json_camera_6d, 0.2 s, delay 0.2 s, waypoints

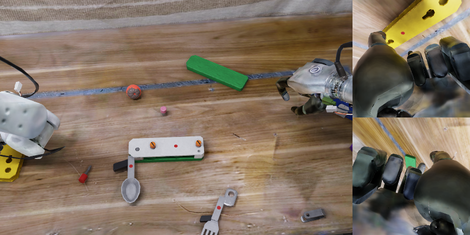R 271 -34 926, -10 40 91, 42 85 -33, 19, tips -8 -145 243, -8 -170 242, 5 -144 145, 30 -140 147, 46 -147 132. L -405 30 973, 3 35 94, -100 -3 4, 62, tips -53 129 237, -51 203 234, -22 150 141, 1 149 140, 15 160 128. Camera 881, 0 -57 -82
{"right": {"position": [0.271, -0.034, 0.926], "rotation": [0.902, -0.351, 0.250, 0.420, 0.846, -0.329], "gripper": 0.019, "thumb": [-0.008, -0.145, 0.243], "index": [-0.008, -0.170, 0.242], "middle": [0.005, -0.144, 0.145], "ring": [0.030, -0.140, 0.147], "little": [0.046, -0.147, 0.132]}, "left": {"position": [-0.405, 0.030, 0.973], "rotation": [-0.046, 0.936, -0.350, -0.999, -0.033, 0.041], "gripper": 0.062, "thumb": [-0.053, 0.129, 0.237], "index": [-0.051, 0.203, 0.234], "middle": [-0.022, 0.150, 0.141], "ring": [0.001, 0.149, 0.140], "little": [0.015, 0.160, 0.128]}}

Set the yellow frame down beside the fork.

{"right": {"position": [0.271, -0.034, 0.925], "rotation": [0.906, -0.343, 0.248, 0.412, 0.850, -0.330], "gripper": 0.021, "thumb": [-0.008, -0.145, 0.242], "index": [-0.008, -0.169, 0.242], "middle": [0.005, -0.144, 0.145], "ring": [0.030, -0.140, 0.147], "little": [0.046, -0.147, 0.132]}, "left": {"position": [-0.410, 0.026, 0.981], "rotation": [-0.042, 0.939, -0.341, -0.999, -0.034, 0.029], "gripper": 0.065, "thumb": [-0.053, 0.130, 0.237], "index": [-0.051, 0.203, 0.234], "middle": [-0.022, 0.150, 0.141], "ring": [0.001, 0.149, 0.140], "little": [0.015, 0.160, 0.128]}}
